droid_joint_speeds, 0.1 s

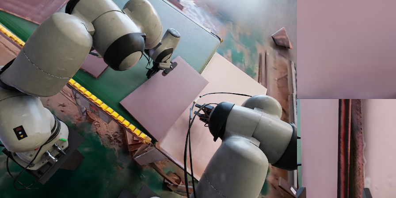R joints 21 49 -41 -109 91 89 -61, 590 -228 43, 13 87 -47, -7 -46 -88, 67. L joints -23 41 8 -99 -8 139 87, 640 126 3, -1 0 -100, -99 14 1, 89. Camera -4 1 800, 51 5 -86, 53 -80 27

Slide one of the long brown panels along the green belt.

[0.08, -0.04, 0.02, -0.12, 0.04, 0.07, -0.06, 0.24, 0.01, -0.08, 0.01, -0.02, 0.01, -0.06, 0.01, 0.00]
